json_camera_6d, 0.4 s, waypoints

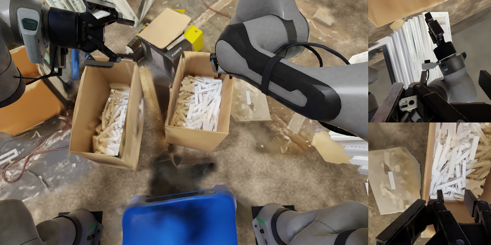R 140 -162 702, -7 32 94, -100 -7 -4, 35. L -124 -194 492, 91 1 41, 6 -99 -11, 74. Camera 907, 1 -32 -95
{"right": {"position": [0.140, -0.162, 0.702], "rotation": [-0.055, 0.943, -0.327, -0.996, -0.073, -0.044], "gripper": 0.035}, "left": {"position": [-0.124, -0.194, 0.492], "rotation": [-0.404, -0.123, 0.906, 0.061, -0.992, -0.108], "gripper": 0.074}}

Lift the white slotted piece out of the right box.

{"right": {"position": [0.064, -0.142, 0.698], "rotation": [-0.143, 0.939, -0.312, -0.989, -0.146, 0.014], "gripper": 0.036}, "left": {"position": [-0.124, -0.194, 0.492], "rotation": [-0.404, -0.121, 0.907, 0.061, -0.993, -0.106], "gripper": 0.075}}
